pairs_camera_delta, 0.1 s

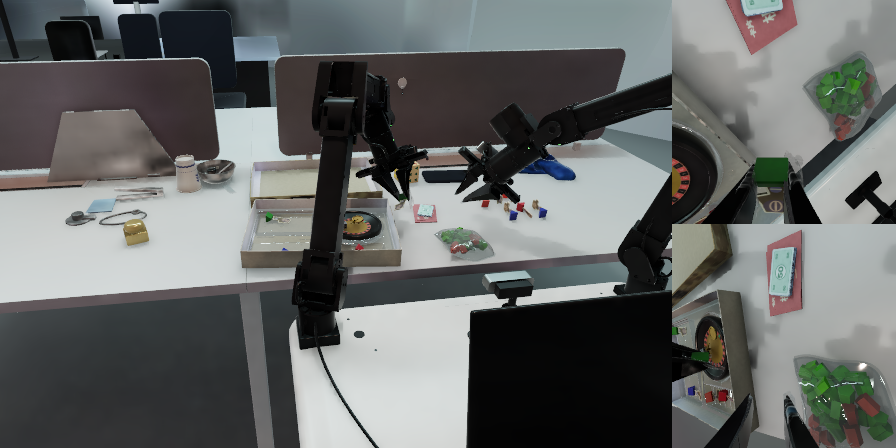R 280 -64 1046, -57 49 66, 76 62 20, 23. L 150 -65 1073, 39 89 24, 81 -21 -55, 20. Camera 559, 0 -88 -48

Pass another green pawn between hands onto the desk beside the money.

R: position x=-14 y=+1 z=-12 rotation rx=+2.0 ry=+0.2 rz=+5.9 grip=+1 | L: position x=+30 y=+0 z=-1 rotation rx=-1.4 ry=+1.4 rz=-2.5 grip=-12
